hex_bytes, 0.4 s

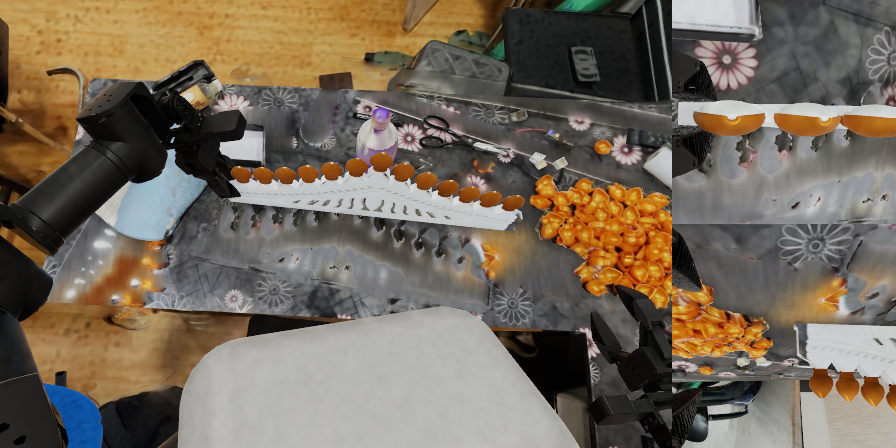R 501 781 55, -11 49 86, 3 -87 50, 84. L -216 859 295, 35 90 -25, -10 -22 -97, 18. Camera 903, 0 97 25, 100 0 0

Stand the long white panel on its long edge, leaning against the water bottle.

8008008008008008001787E97BA7E07E38037F1FFF
